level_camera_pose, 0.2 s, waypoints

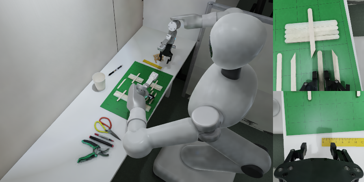R 200 1043 1069, -18 94 -29, -84 0 54, 49. L 86 1114 807, 29 81 51, 86 2 -51, 13. Camera 1131, 0 80 60, 100 0 0
R550761517482594471416500554049 L521778452529581551586502449013

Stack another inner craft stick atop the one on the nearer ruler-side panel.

R550761517482594471416500553050 L522780451529582549586500449003
